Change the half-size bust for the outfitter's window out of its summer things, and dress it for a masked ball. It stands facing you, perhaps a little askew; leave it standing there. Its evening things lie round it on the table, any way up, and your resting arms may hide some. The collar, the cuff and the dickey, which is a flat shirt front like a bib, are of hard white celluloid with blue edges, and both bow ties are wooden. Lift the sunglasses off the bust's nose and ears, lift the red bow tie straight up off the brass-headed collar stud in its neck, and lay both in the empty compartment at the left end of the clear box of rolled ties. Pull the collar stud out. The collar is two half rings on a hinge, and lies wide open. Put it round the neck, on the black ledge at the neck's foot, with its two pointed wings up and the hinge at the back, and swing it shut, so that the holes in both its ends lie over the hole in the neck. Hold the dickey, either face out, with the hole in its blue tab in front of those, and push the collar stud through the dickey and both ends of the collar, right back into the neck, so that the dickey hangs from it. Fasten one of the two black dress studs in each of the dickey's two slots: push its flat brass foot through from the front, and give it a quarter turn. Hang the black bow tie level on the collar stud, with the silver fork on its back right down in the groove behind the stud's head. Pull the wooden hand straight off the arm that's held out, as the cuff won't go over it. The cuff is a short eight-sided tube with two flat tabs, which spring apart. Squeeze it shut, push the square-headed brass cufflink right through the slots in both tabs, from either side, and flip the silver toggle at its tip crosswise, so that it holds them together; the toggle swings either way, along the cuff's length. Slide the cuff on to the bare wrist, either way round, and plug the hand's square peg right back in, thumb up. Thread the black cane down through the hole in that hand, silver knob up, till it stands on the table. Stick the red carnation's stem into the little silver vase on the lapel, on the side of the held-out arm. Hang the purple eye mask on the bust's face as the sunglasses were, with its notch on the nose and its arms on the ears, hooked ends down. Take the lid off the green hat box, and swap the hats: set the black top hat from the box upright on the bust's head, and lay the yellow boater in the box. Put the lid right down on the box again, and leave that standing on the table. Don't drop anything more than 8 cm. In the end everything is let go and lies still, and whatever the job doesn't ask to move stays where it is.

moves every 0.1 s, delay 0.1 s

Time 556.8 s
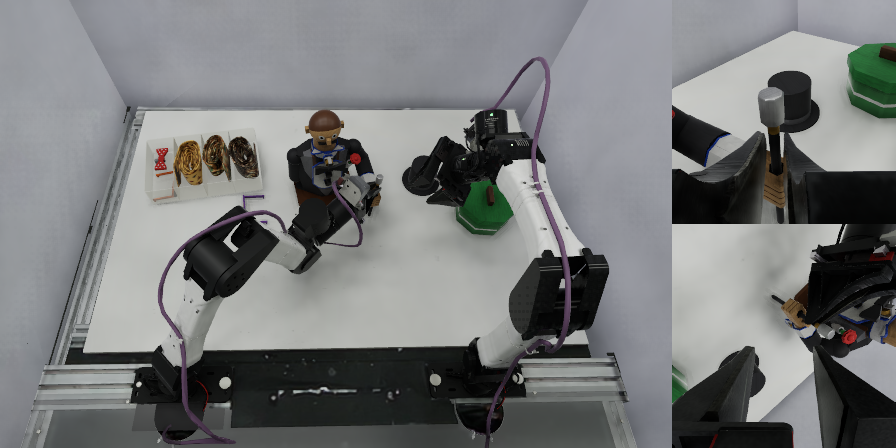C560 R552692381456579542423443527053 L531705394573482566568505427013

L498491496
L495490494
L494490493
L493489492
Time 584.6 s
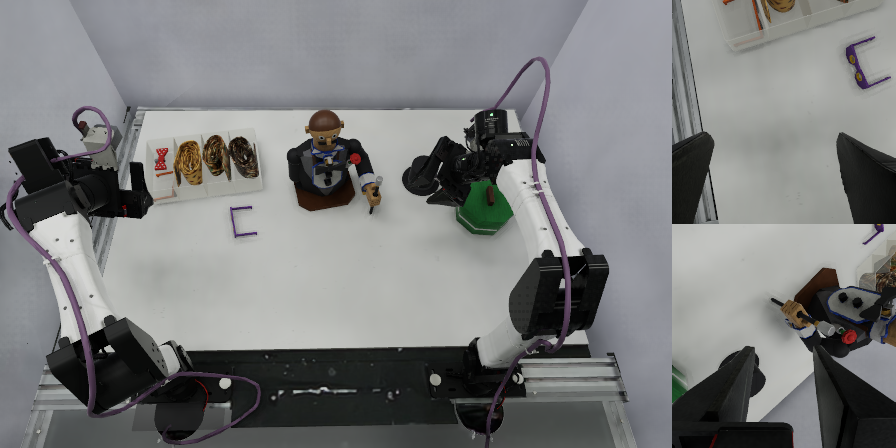C560 R552692381456579542423443527053 L404681369514564576599496485091

L531528516509529499500
L534534516508531498500
L535537516508532497500
L535537515509532497500
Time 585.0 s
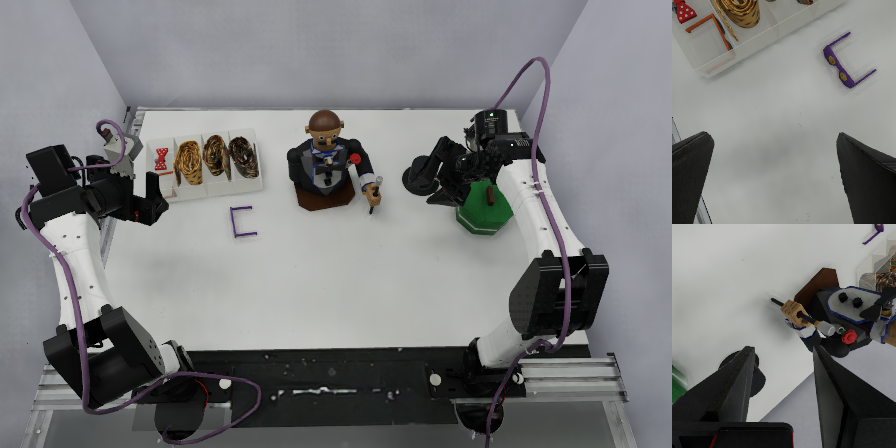C560 R552692381456579542423443527053 L411688372532559574593496464091

L536537514509532496500
L537536513509532496500
L537535512509532496500
L536535510509531495500
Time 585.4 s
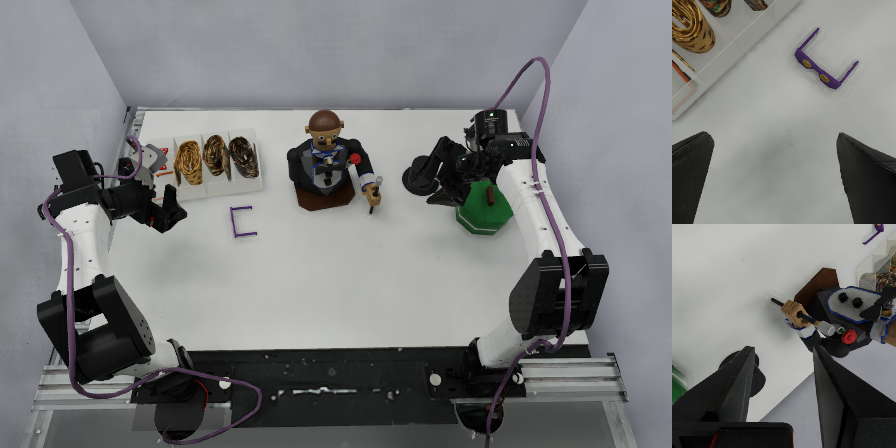C560 R552692381456579542423443527053 L419699377552556565580495441091

L537536507509531494500
L538536505508531494500
L538535505508531493500
L536529504508529493500
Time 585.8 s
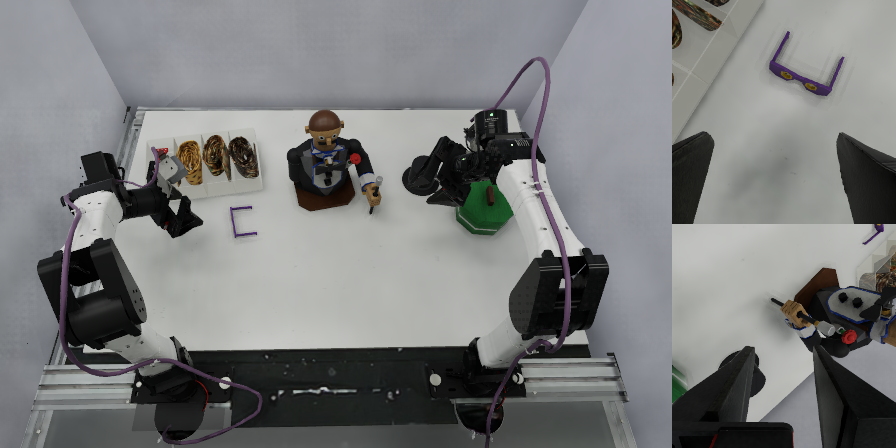C560 R552692381456579542423443527053 L426711381568553551562495421091

L531520504508525493500
L527512502508521493500
L525508500506517493500
L523506498504515492500
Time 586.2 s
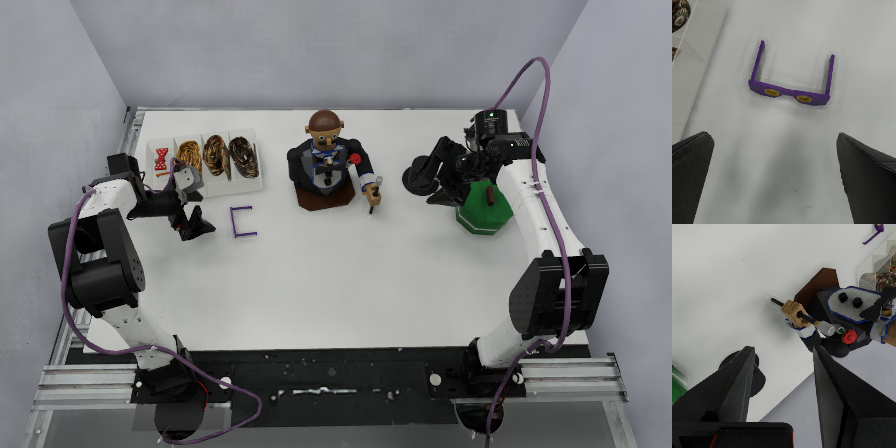C560 R552692381456579542423443527053 L433720384578550537543499410091

L521506496503512492500
L518504495502510492500
L517503494501509492500
L517502496500508492500
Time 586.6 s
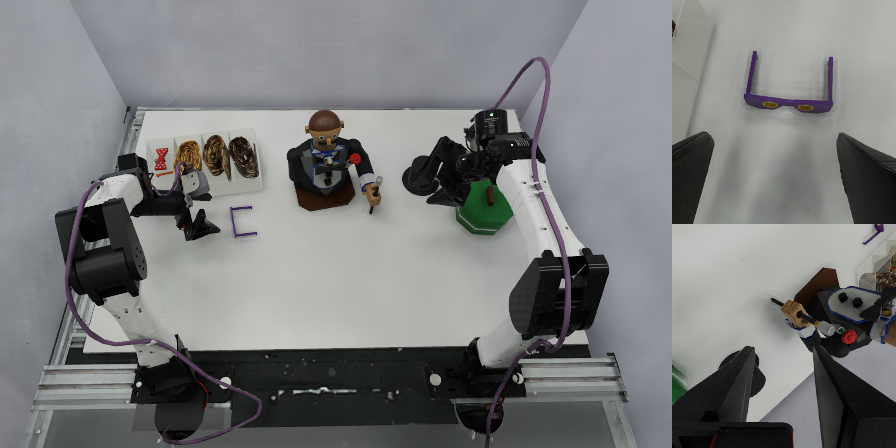C560 R552692381456579542423443527053 L435724385582548531534502406091

L517502497500508492500
L517503496499508492500
L515501495499506493500
L513499494499504493500
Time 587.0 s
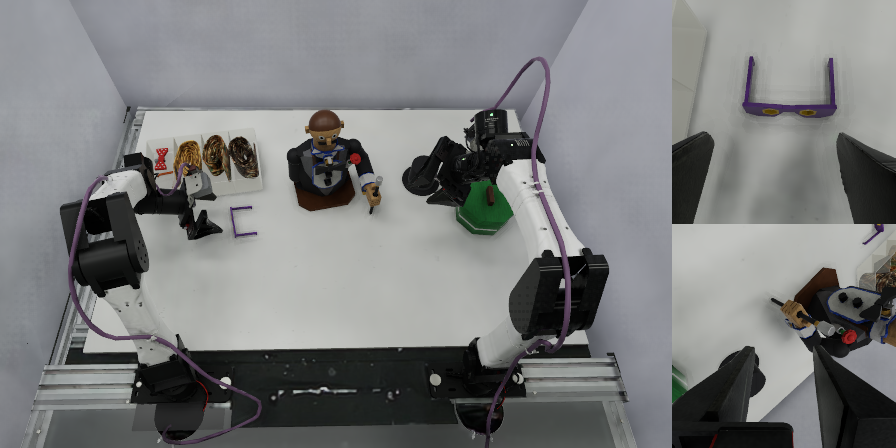C560 R552692381456579542423443527053 L437726387584547526529503404091

L512496492499503493500
L512496492498503493500
L512496492498502493500
L512496493498502493500
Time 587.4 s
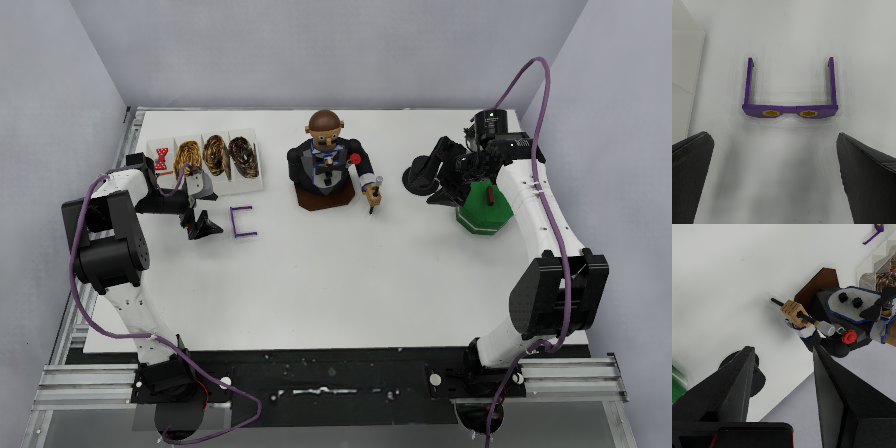C560 R552692381456579542423443527053 L438726387584547525527503404091

L510496494498502493500
L507498494498501495500
L504500496498501497500
L502501498
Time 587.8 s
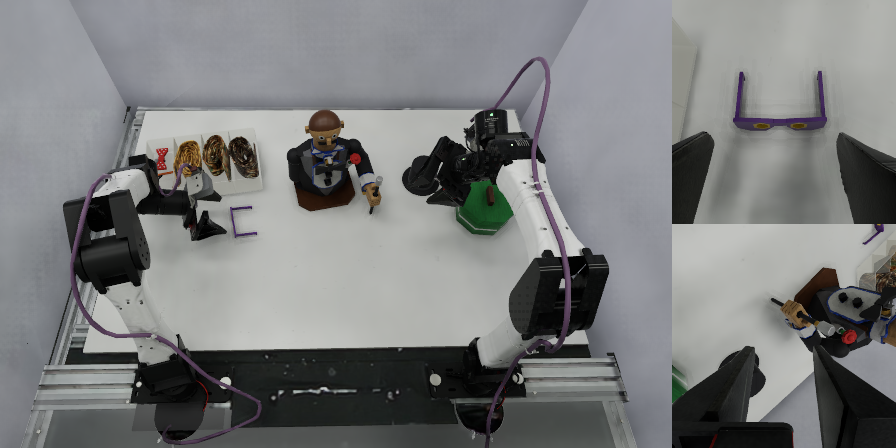C560 R552692381456579542423443527053 L440725385587543523526501403091

hold
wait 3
L500504502501499501500
L502507504
L505512505
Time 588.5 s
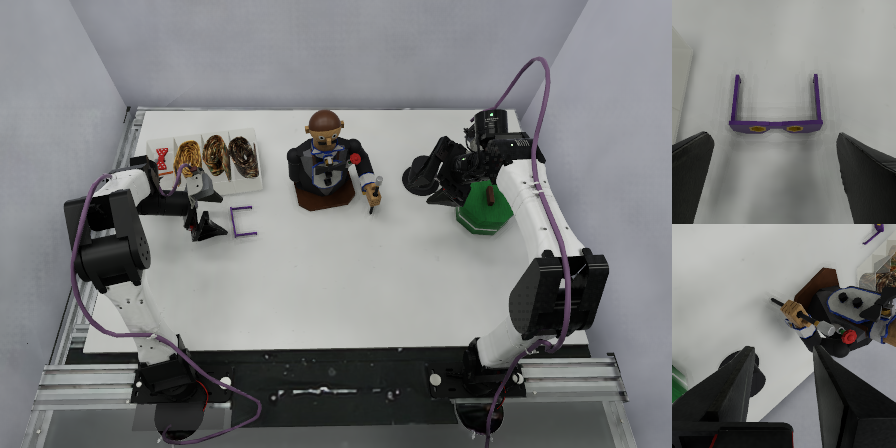C560 R552692381456579542423443527053 L441725385588542523525500403091

L508517504501499501500
L509520503
L507520503
L505516505
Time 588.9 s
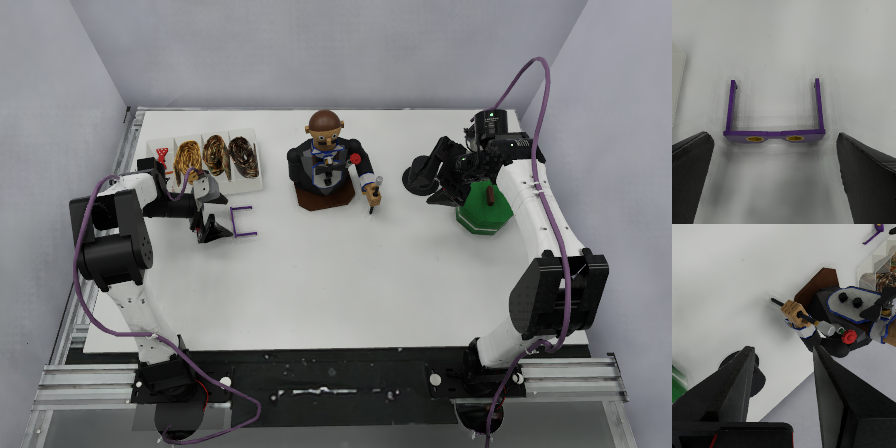C560 R552692381456579542423443527053 L444728385588542522524500403091

L503513505
L503512503
L503512502
L503513501
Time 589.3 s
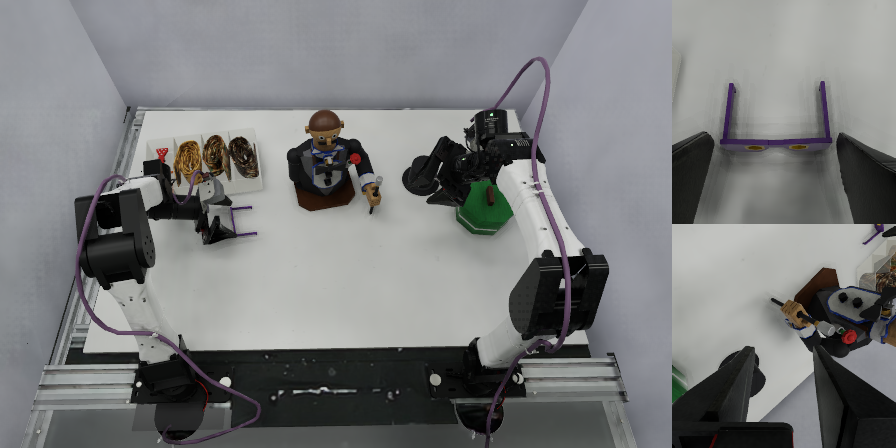C560 R552692381456579542423443527053 L445731386588542523525501403091

L502511501
L501509500499499500500
L500506499
L499505499
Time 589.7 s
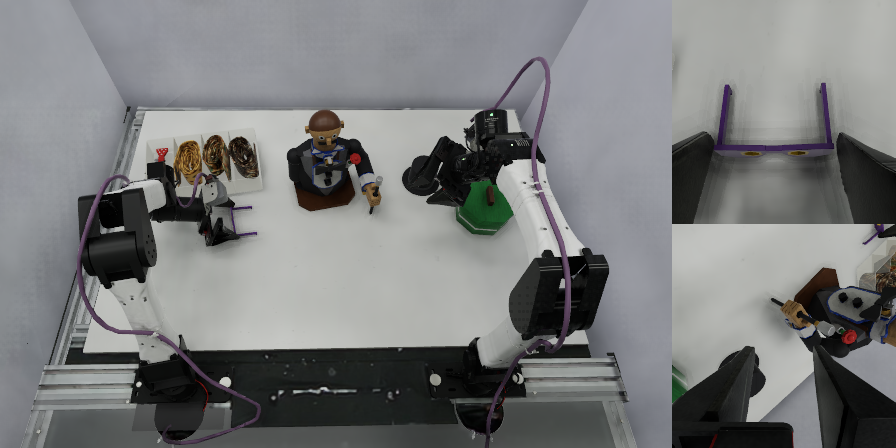C560 R552692381456579542423443527053 L446733386588542523525501403091

L499504500
L499503500
L499503500
L499503499499499501460
L499503499499499501460
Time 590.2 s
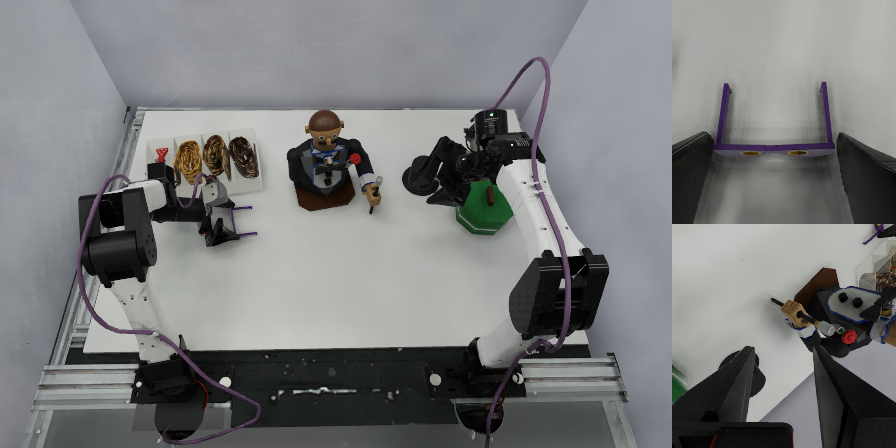C560 R552692381456579542423443527053 L446734386588542523525501403086

L499502500499499501460
L499502499499499501460
L499502499499499501460
L499502499
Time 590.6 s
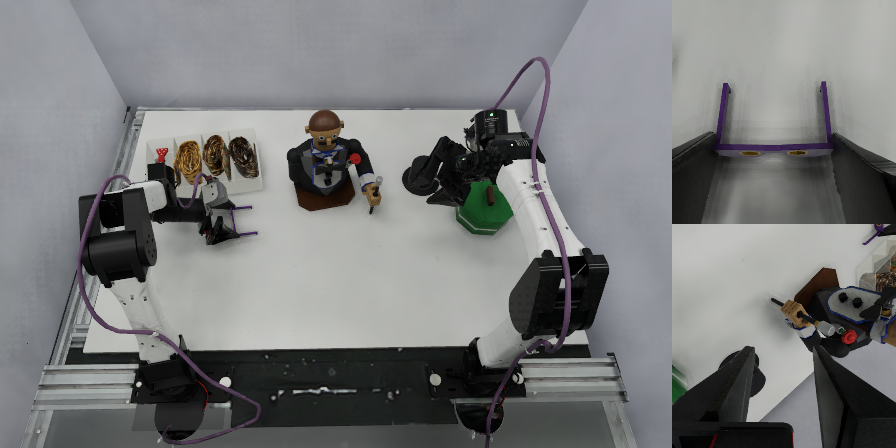C560 R552692381456579542423443527053 L447734387588541523525500403082

L498502499
L498502498
L498502498
L498502498
L498502498
L498502498
L499502498
L499502499
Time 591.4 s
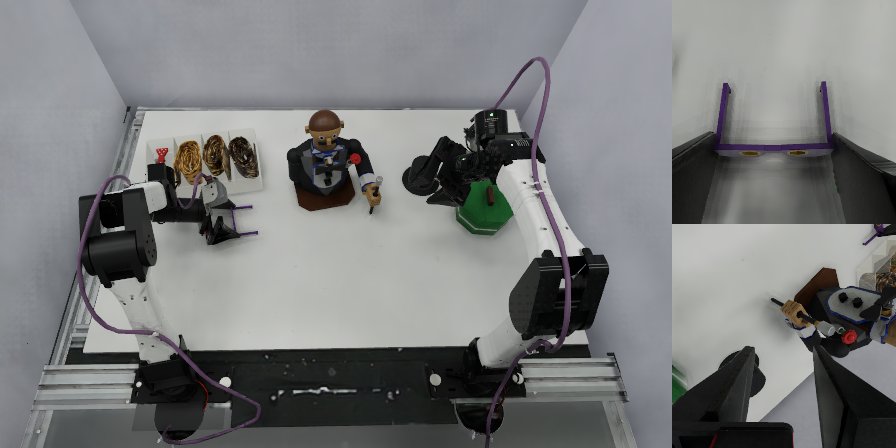C560 R552692381456579542423443527053 L447734387588540524526501403082

L499502499
L499501500
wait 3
L499497499
L499493498
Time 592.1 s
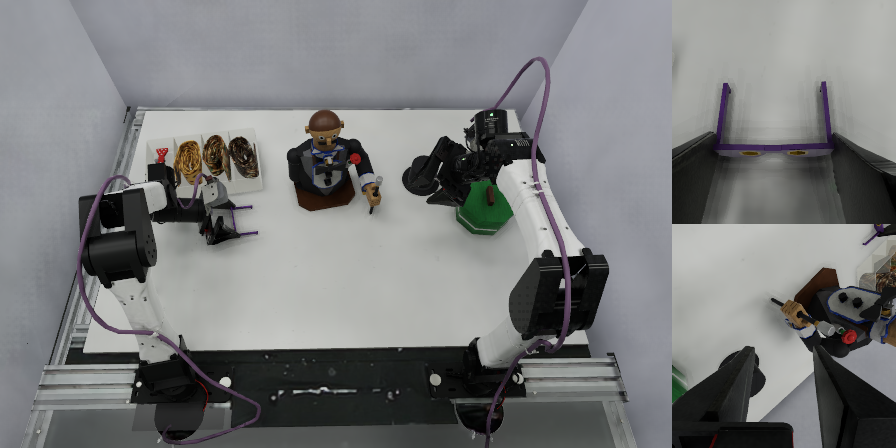C560 R552692381456579542423443527053 L447734387588541524526501403081

L499486498
L501478498499501499490
L501471500
L502463503502501498490
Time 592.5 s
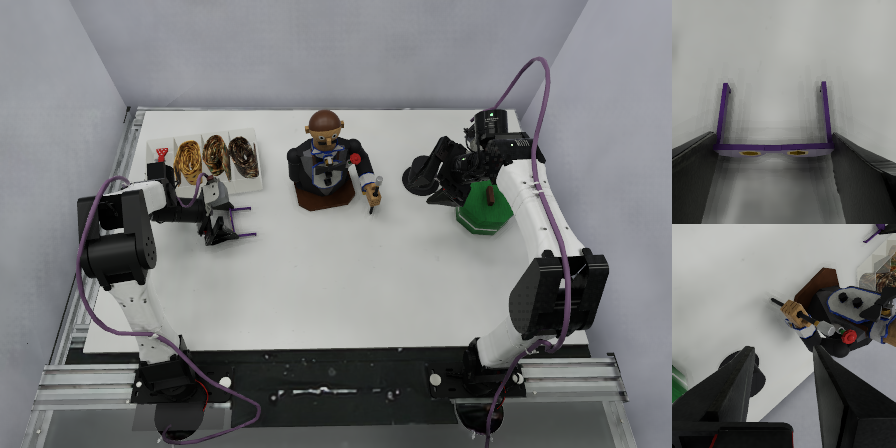C560 R552692381456579542423443527053 L446733385586545523526498404081

L503465507505501497490
L504467510507501496490
L504471512508501495490
L504475513508501494490
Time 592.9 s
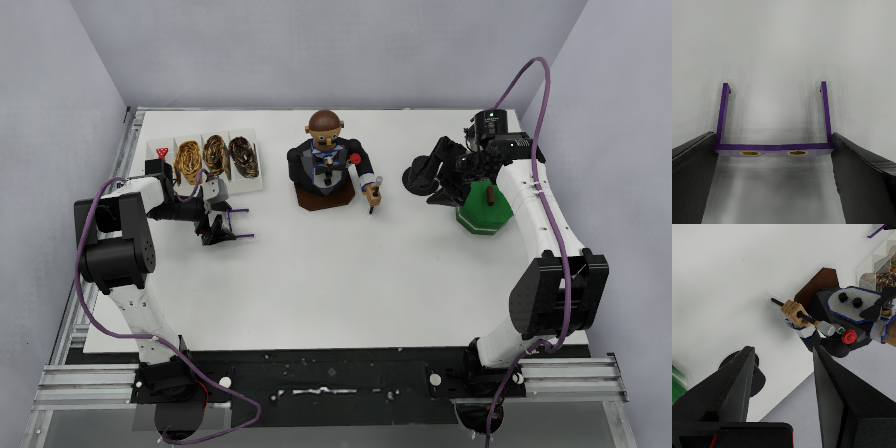C560 R552692381456579542423443527053 L445731383585548521527495404081

L505475513508501494490
L505475514509502494490
L506476513508502494490
L506480509507501494490
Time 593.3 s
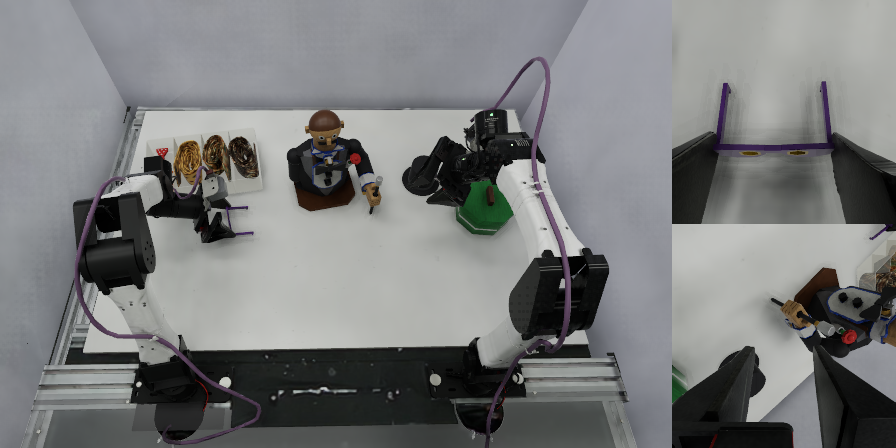C560 R552692381456579542423443527053 L445729385585548522527497404081

L506486503505501494490
L505492500503501495490
L504498499501501496490
L503502498
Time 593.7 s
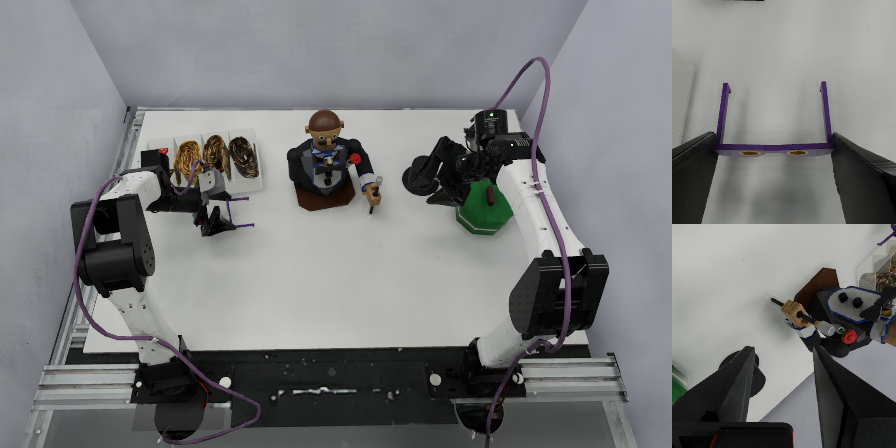C560 R552692381456579542423443527053 L446724387587543524526500403081

L501504498
L500505498
L499506498
L500506498
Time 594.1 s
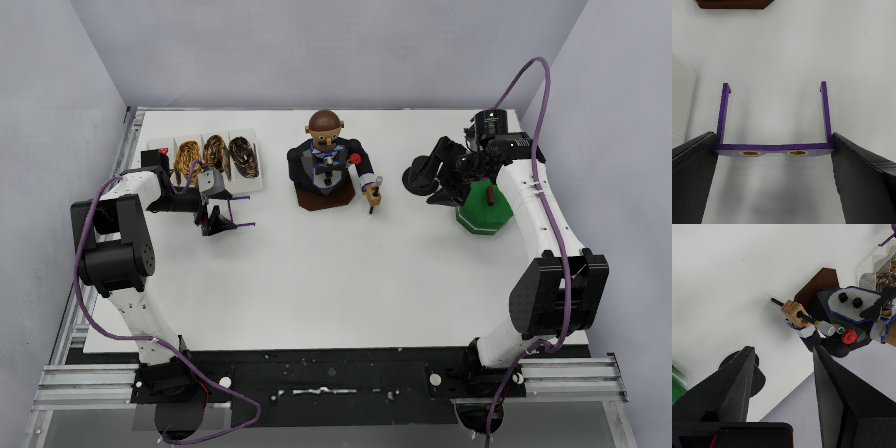C560 R552692381456579542423443527053 L447723387588542524525501403081

L500506498
L500506498
L499505499
L499504500
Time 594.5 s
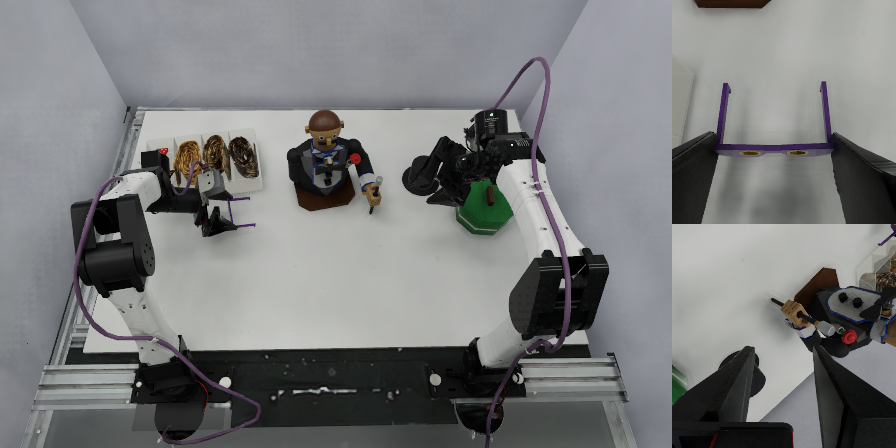C560 R552692381456579542423443527053 L447723386588542523525501403081

L499504500
L502501501500498501490
L503498503501495501490
L508492502502491500490
L511480504504488500490
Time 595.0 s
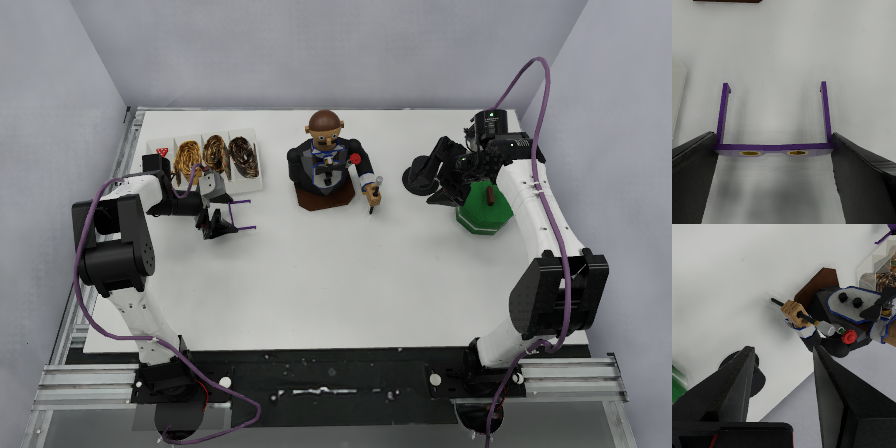C560 R552692381456579542423443527053 L447726385588542524527498404081

L519463503507483500490
L523453503509478500490
L529450501508472499490
L531449504507468498490
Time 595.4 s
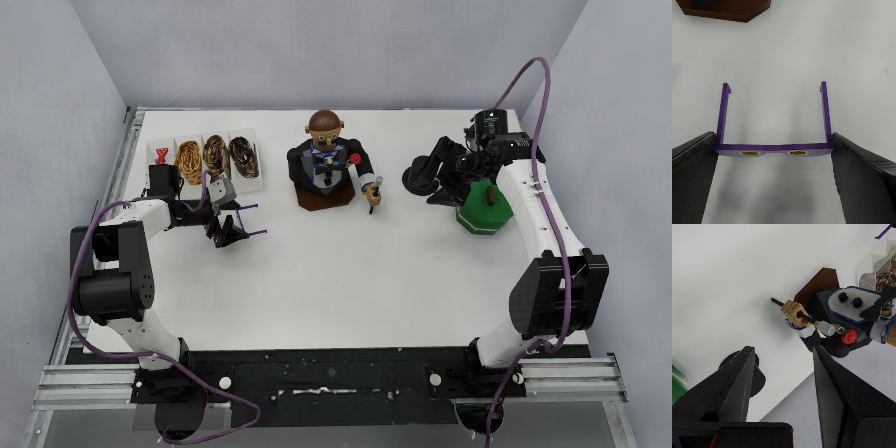C560 R552692381456579542423443527053 L455721379585541534538498407081

L529451511506465497490
L525454516505463497490
L520456521505461497490
L518457522505460496490
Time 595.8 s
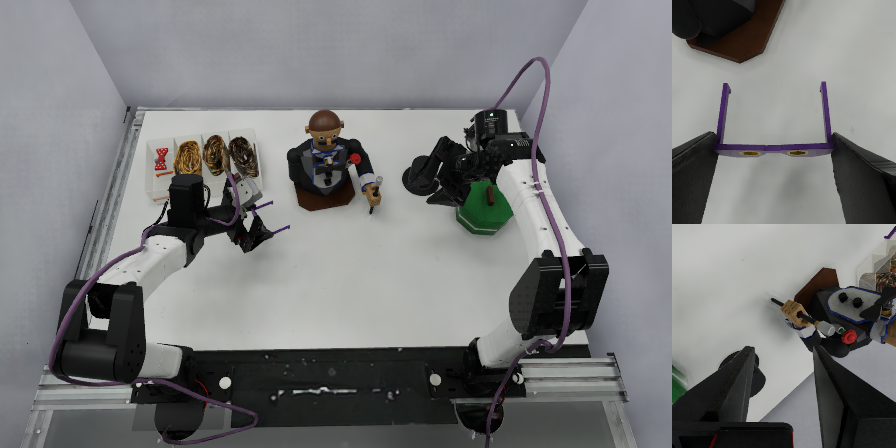C560 R552692381456579542423443527053 L467712374577540549554500416081

L516456523506459496490
L515454524507458496490
L515449526508457496490
L515440529510457495490
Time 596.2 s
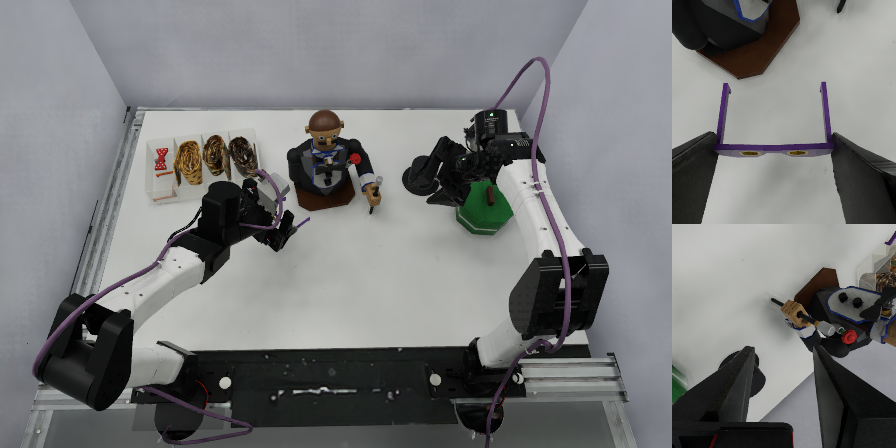C560 R552692381456579542423443527053 L479705373560542568575501434081

L513439530511457495490
L509448529509457495490
L508454528507456496490
L508453527507456496490
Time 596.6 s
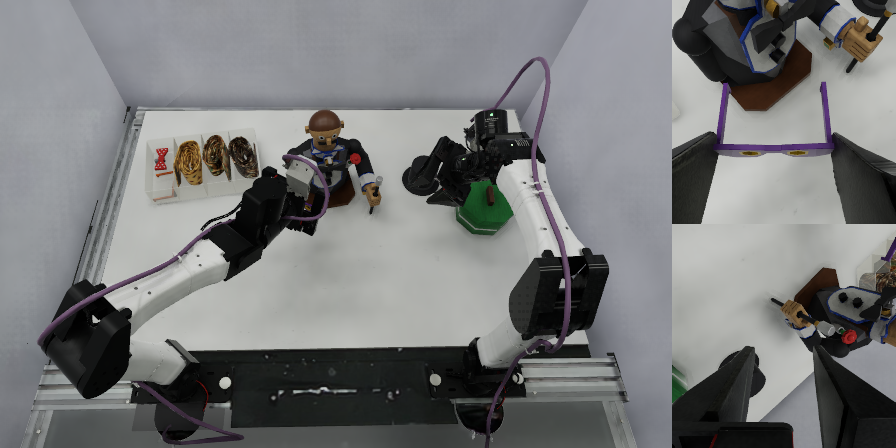C560 R552692381456579542423443527053 L490693378539537584590504456081

L510448530509456496490
L510445531510456495490
L507448531510458495490
L504452528509460496490
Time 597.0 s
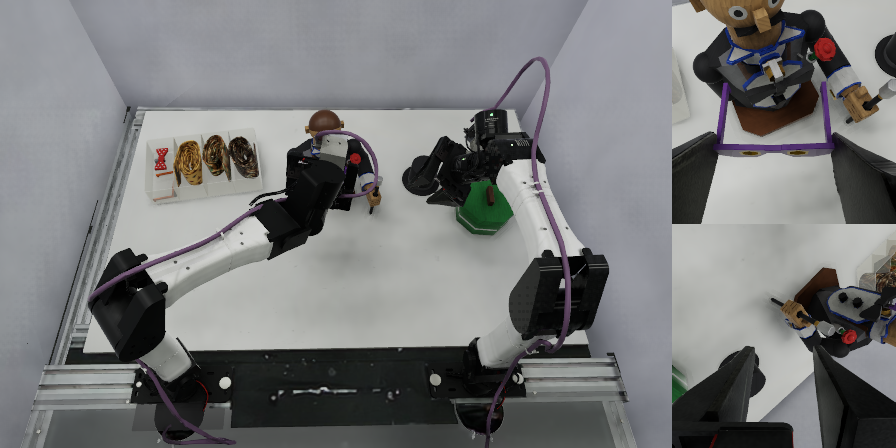C560 R552692381456579542423443527053 L501682385513534593599504485081

L499458522509465496490
L496462517509470496490
L488472508508478498490
L484478503507483498490
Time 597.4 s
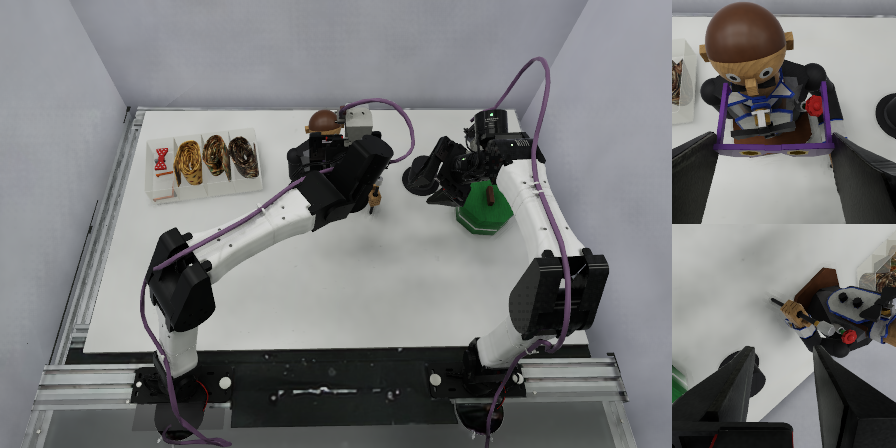C560 R552692381456579542423443527053 L508674393491530595600502509081

L483482500506487499490
L486481501507489498490
L489479502507491497490
L491479502507491497490
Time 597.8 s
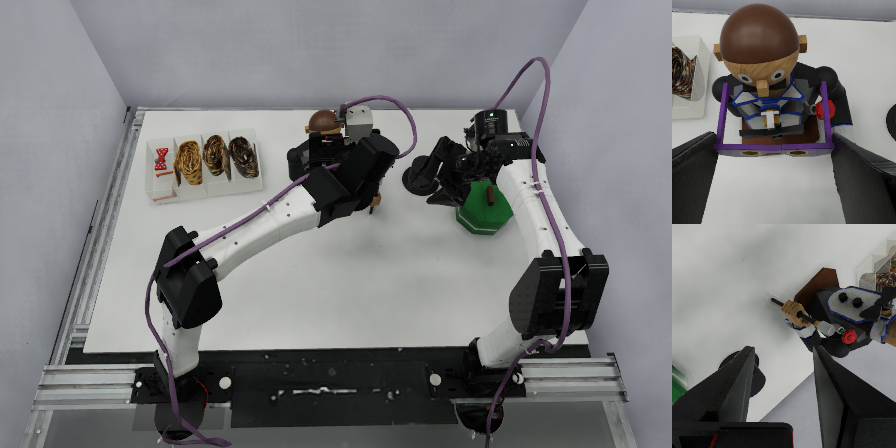C560 R552692381456579542423443527053 L506674393485530594599504515081

L492481502507492497490
L493485501505494498490
L494494500503496500490
L496497500502497500490
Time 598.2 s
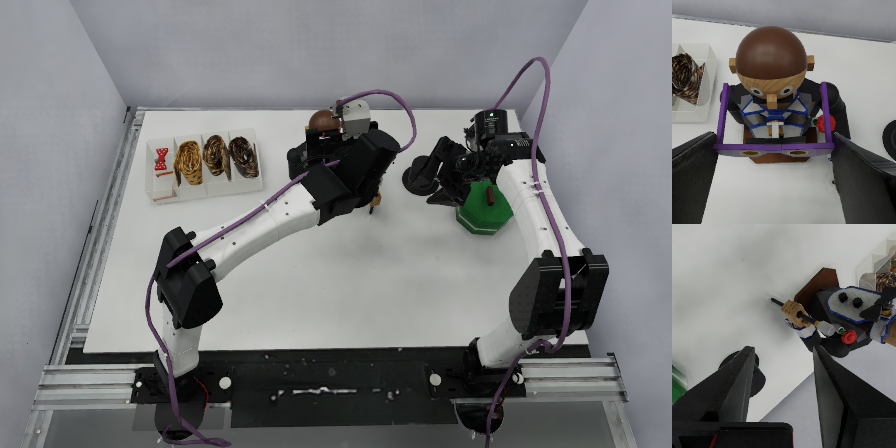C560 R552692381456579542423443527053 L505669393480526595598500520081

L498498500
hold
hold
hold
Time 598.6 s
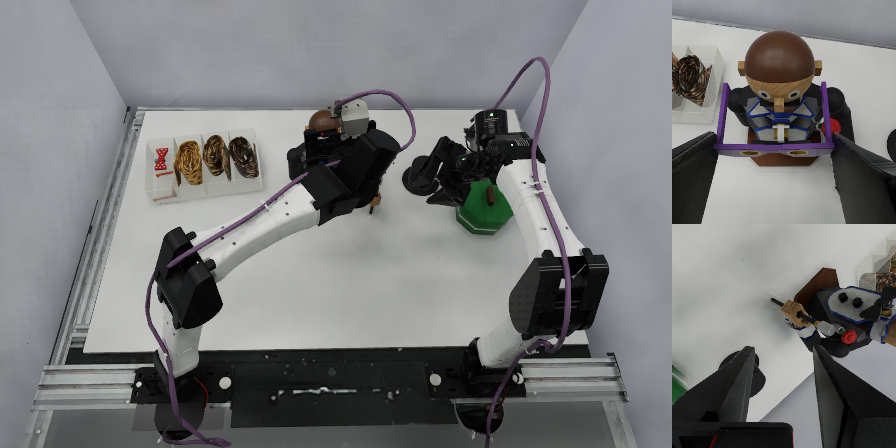C560 R552692381456579542423443527053 L504669393478524594597500523081

hold
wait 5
L500501505
L498501509
L497502515
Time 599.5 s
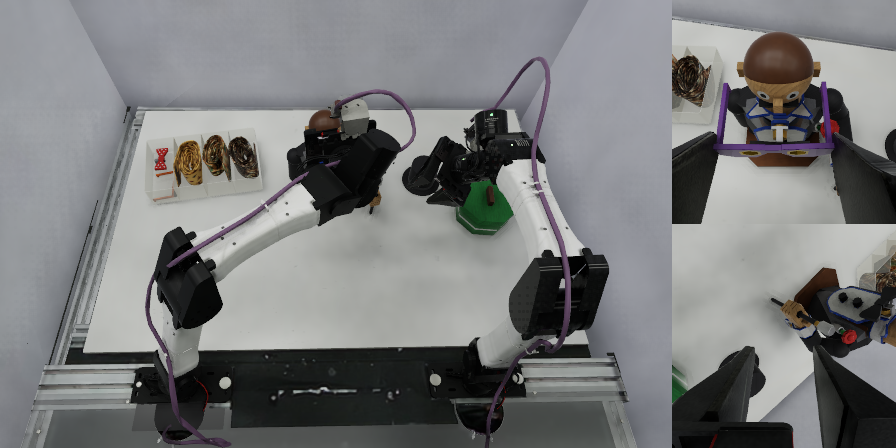C560 R552692381456579542423443527053 L504669393478524594597500523081

L497503520
L495505525
L494504526
L496502521
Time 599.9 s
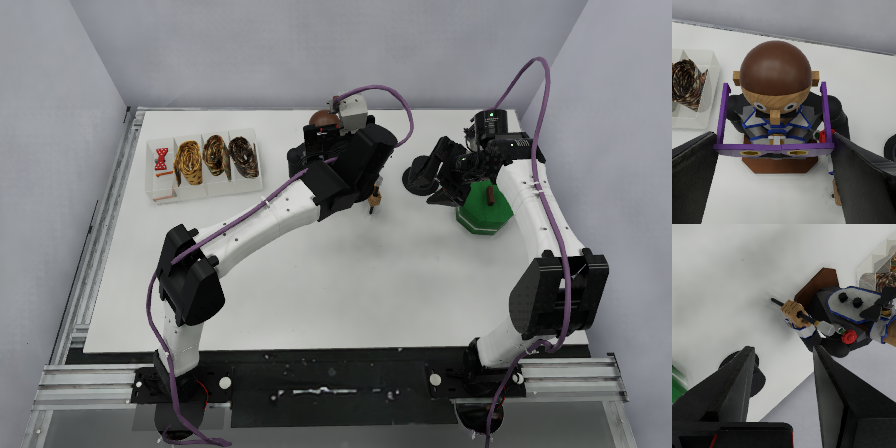C560 R552692381456579542423443527053 L503669397478524594597499523081

L498501517
L499501515
L498502515
L498502513
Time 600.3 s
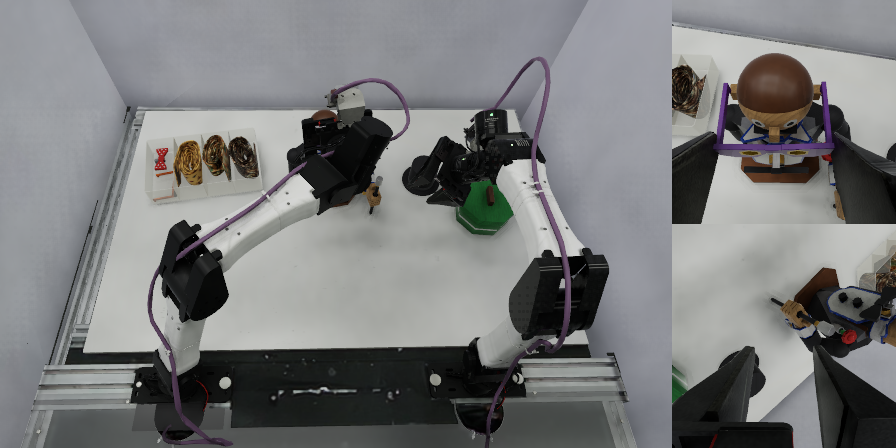C560 R552692381456579542423443527053 L503670401478524595597499523081

L497503513
L497503513
L497504514
L497503512
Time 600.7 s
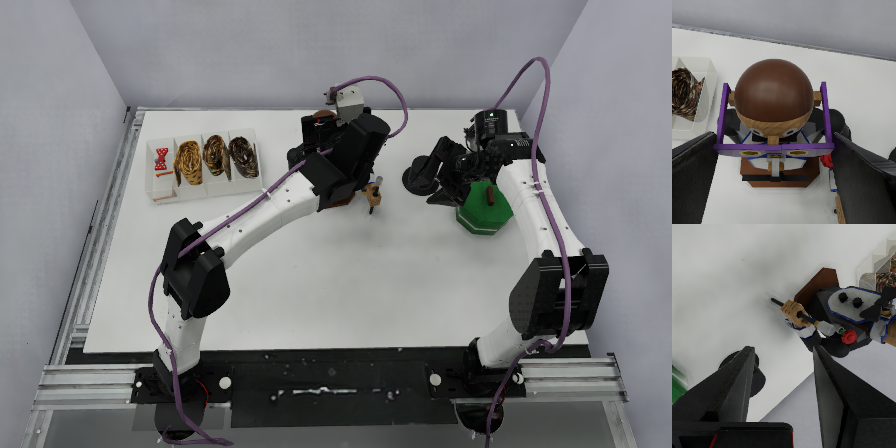C560 R552692381456579542423443527053 L502671403478524595597499523081

L498503510
L499502507
L499500506
L498500506
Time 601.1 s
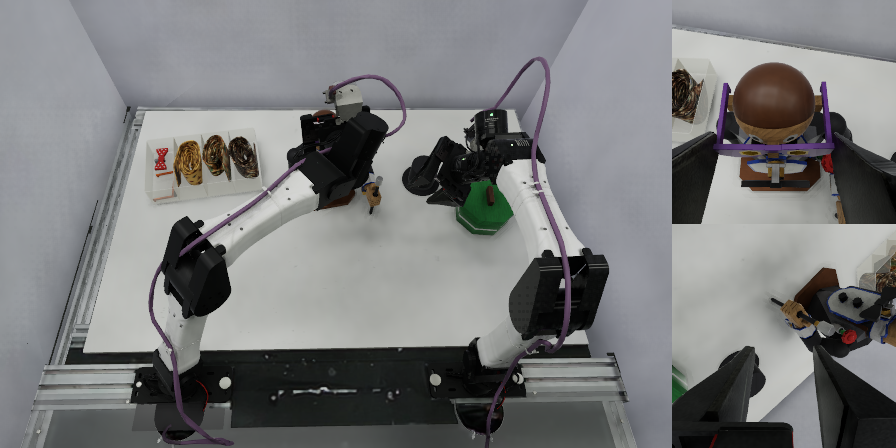C560 R552692381456579542423443527053 L502671404478524595597499523081

L498500506
L498501505
L499501504
hold
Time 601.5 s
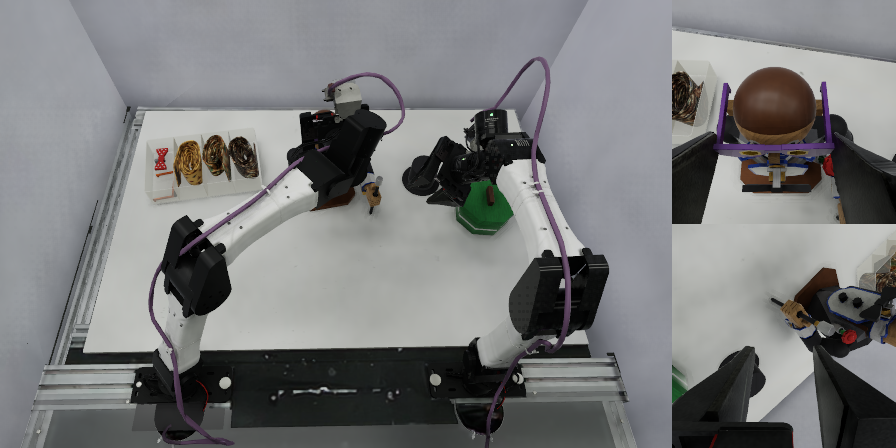C560 R552692381456579542423443527053 L501671406479525595597499522081

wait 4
L500500500
L499501500
L499503500
L499504499
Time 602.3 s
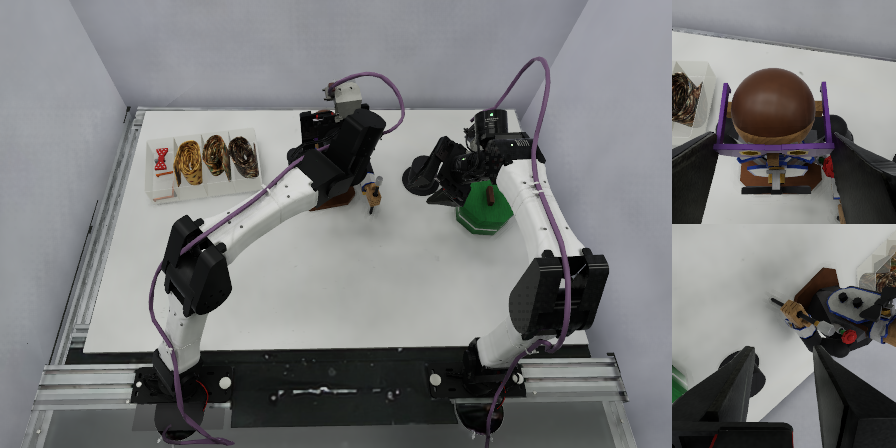C560 R552692381456579542423443527053 L502671406479525595598500522081

L499507499
L498510499
L498512499
L497515498
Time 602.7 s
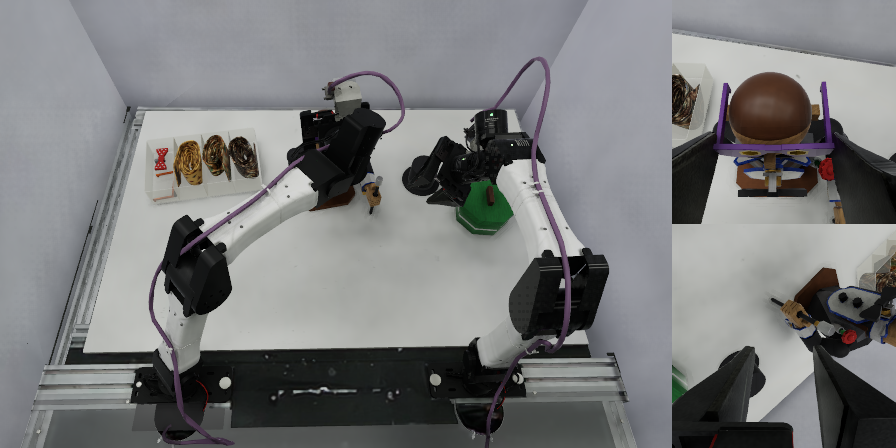C560 R552692381456579542423443527053 L502671407479524595598498522081

L497516497
L497517497
L497515498
L497514498
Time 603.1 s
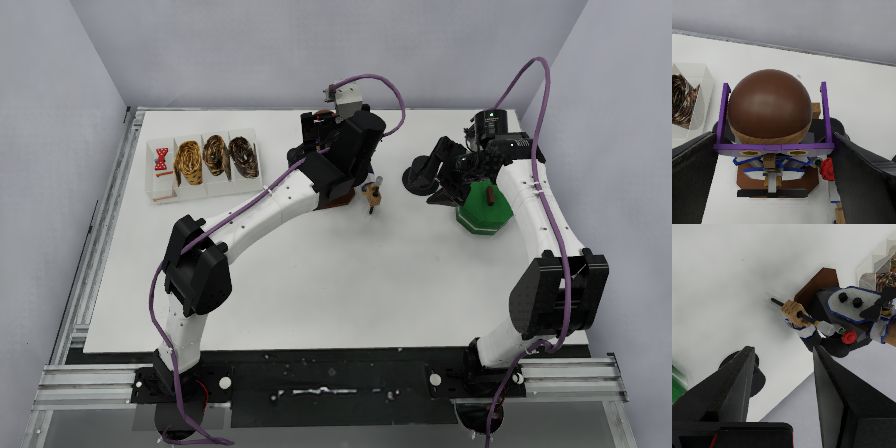C560 R552692381456579542423443527053 L502672407479523595598498522081

L497514498497501501490
L497514498497501501490
L497514498497501501490
L497514498497501501490
L497512498
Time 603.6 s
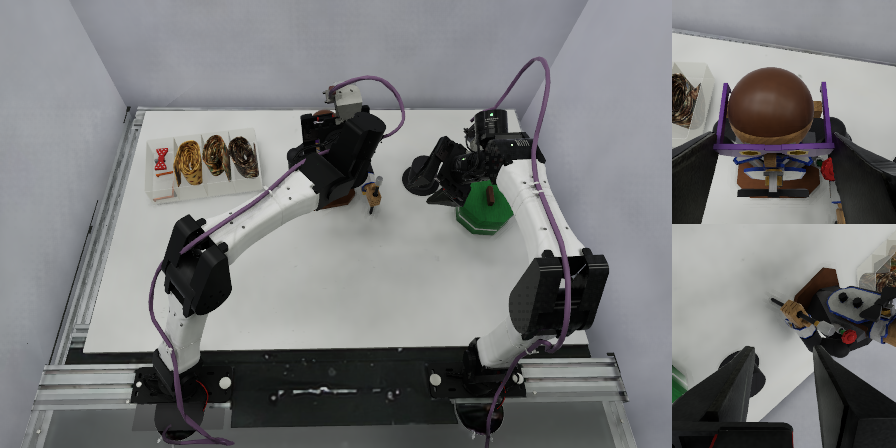C560 R552692381456579542423443527053 L502673406478523595597499523081

L499504498
L499504498
L499503499
L499502499
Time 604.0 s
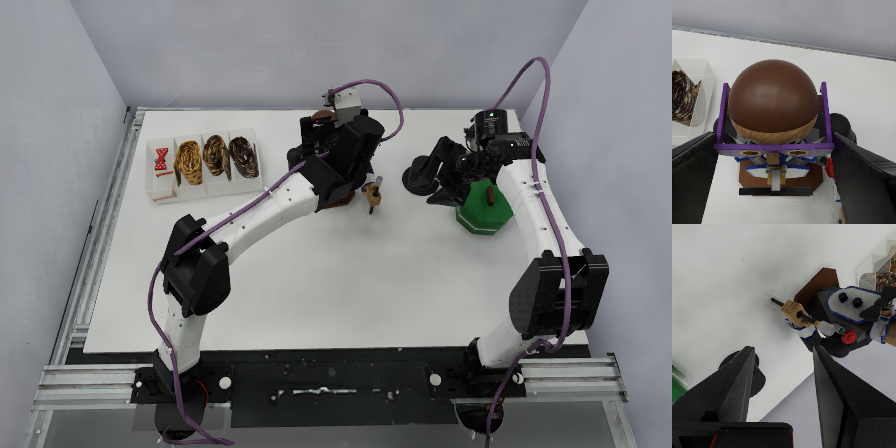C560 R552692381456579542423443527053 L501675406478524595597499522081

L499502499
L499503499
L499502499
L499502499
